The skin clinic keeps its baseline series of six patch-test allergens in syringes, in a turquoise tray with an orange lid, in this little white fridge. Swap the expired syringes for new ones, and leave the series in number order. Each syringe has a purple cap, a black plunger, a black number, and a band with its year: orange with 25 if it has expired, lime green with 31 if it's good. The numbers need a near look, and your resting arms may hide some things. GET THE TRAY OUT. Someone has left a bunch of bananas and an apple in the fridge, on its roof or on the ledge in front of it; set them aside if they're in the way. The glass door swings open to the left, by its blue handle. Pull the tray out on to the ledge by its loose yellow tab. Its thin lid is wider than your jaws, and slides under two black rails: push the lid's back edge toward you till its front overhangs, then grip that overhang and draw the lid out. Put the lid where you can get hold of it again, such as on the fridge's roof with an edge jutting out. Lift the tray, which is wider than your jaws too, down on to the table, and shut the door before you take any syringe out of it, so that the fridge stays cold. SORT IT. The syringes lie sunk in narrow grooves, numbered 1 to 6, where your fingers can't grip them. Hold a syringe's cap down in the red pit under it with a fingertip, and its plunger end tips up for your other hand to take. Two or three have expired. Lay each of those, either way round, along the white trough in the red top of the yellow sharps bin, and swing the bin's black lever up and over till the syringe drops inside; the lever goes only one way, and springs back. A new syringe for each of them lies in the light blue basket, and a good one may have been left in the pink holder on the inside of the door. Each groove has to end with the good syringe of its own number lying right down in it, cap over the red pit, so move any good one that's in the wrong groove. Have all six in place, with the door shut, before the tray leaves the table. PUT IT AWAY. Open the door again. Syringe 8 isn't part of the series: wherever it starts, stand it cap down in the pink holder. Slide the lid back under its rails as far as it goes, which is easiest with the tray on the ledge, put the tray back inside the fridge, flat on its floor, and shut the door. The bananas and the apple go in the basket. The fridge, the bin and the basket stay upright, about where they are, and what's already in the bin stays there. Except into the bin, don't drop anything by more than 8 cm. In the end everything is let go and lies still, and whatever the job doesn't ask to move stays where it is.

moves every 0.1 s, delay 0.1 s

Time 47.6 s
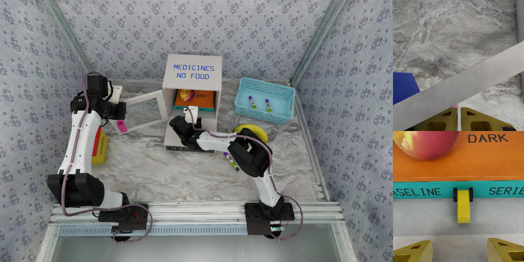C560 R495719397504545589600501495038 L425683377504586551600500493000

R504511527
R507513531
R509511529
R506507524499498500500
R501504515499497500500
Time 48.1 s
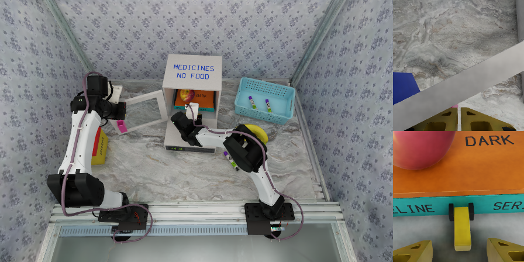C560 R497723405507545589600500492038 L425683377504586551600500493000

R498502509499496500500
R499502506498496500500
R500502505498497499500
R500503504498497499500
R501503504498497499500
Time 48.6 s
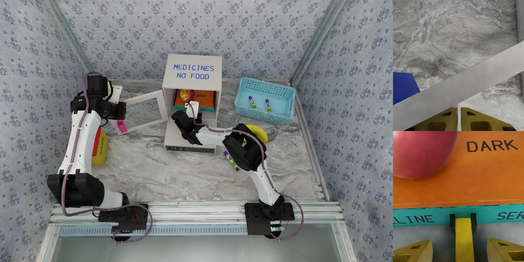C560 R496722407506544590600501493038 L425683377504586551600500493000

R502504503498497499500
R502504503
R501503501
R500502499
R500502498
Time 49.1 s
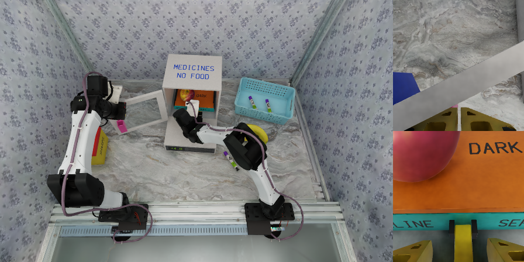C560 R496723408504545589600501496038 L425683377504586551600500493000

R501502498
R501502498
R501502498
R502503498
R502503498
R501503498
R501502498
hold
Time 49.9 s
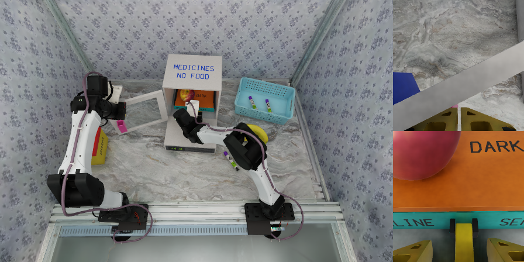C560 R496723408504545589600501496038 L425683377504586551600500493000

hold
hold
hold
R501499500500501500461
R501499500500501500461
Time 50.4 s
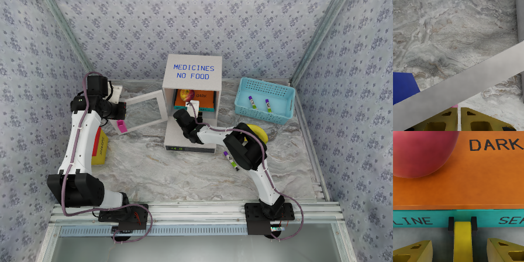C560 R496724408504545589600500496017 L425683377504586551600500493000

R501499500500501500484
R501500500500501500489
R501500500499501500489
R501500500499500500489
R501499493500501500490
R500499485
R501499475
R500499464500502501490
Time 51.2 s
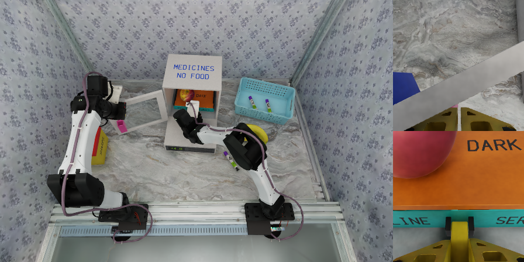C560 R497724407504544590600501495012 L425683377504586551600500493000

R499500453
R498500448
R497500444497501501490
R497501444497501501490
R498501444497501501490
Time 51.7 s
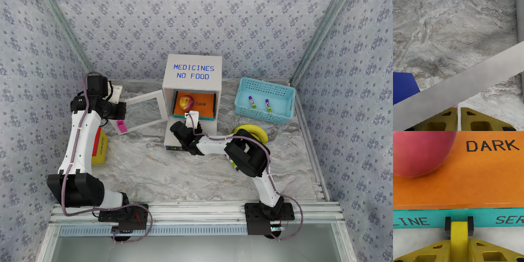C560 R496724390506544590600500494012 L425683377504586551600500493000

R500501443497501501490
R502502443497501501490
R502502444497501501490
R503502446497501501490
R503502448497501501490
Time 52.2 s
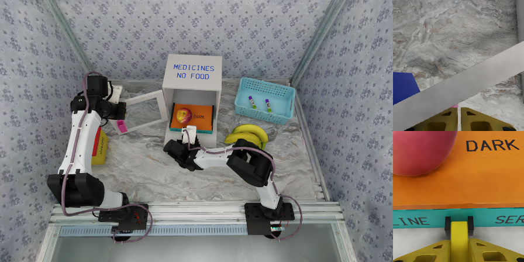C560 R494724371505544590600500494012 L425683377504586551600500493000

R504502452497501501490
R504502456497500501490
R504501463497500500490
R504501467497500501490
R503500471497500501490
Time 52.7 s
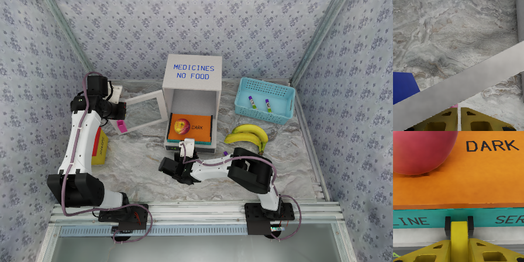C560 R493724358505543590600500495012 L425683377504586551600500493000

R503501473496499501490
R502500479496499501490
R502500485495499501490
R501500488495499501490
R501500490495499501490
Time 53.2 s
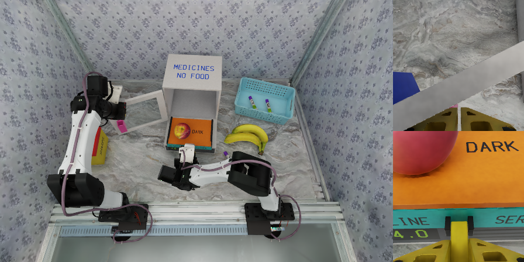C560 R493724354505542591600500495012 L425683377504586551600500493000

R501500490495499501490
R501500490495499501490
R501500491495499501490
R500500494496499501490
R499500496497499501490
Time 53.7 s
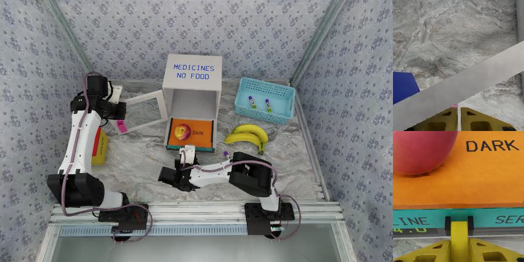C560 R494724352505544590600500495012 L425683377504586551600500493000

R499500497
R498500498
R498500498
R498500499
hold
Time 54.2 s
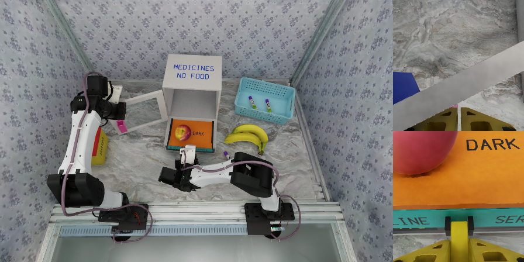C560 R494724351505545589600500495012 L425683377504586551600500493000

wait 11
R498500500500500500529
R499500500500500500529
R499499501501500500522
R503494506504502499500
R505493508505502498500
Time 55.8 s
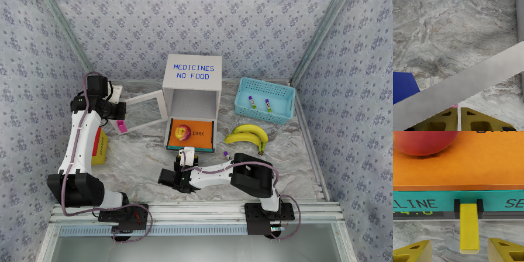C560 R492726349501549587600501498039 L425683377504586551600500493000

R506493508504502498500
R504489494504501498500
R503485480504500498500
R500470482502487496512
R497458486500474494512
R504450502498462493520
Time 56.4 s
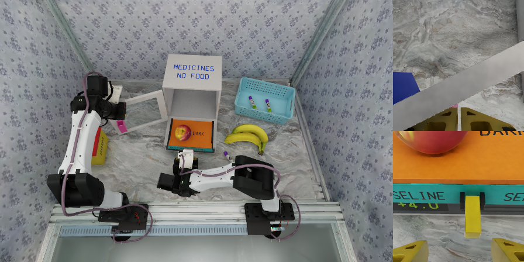C560 R492719344495548588600499506050 L425683377504586551600500493000

R503452512495454493514
R503458524495452494521
R499462528495451496514
R494473524496452496517
R492483517497453496511
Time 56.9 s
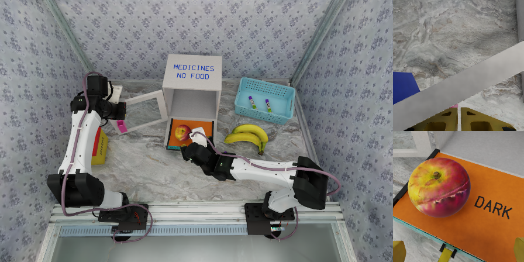C560 R501698358461554575589500546082 L425683377504586551600500493000

R488497508497458497511
R486501504498464500505
R483497497500473502500
R482495494501480503500
R482494494502486504500
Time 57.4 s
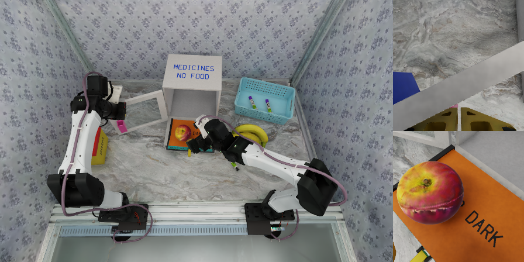C560 R502700363445561557571498570092 L425683377504586551600500493000

R485493496502490504500
R487493498502492504500
R488493499502493504500
R489493500502494504500
R492494502502496504500
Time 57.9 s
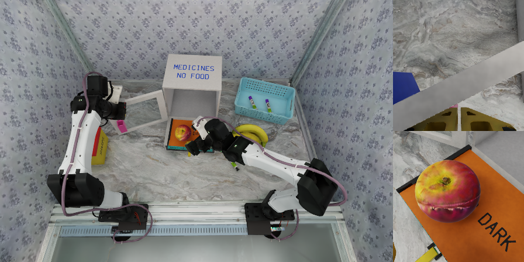C560 R500699361440560553565499576092 L425683377504586551600500493000

R495495503501498503500
R498497503
R499499502
hold
hold
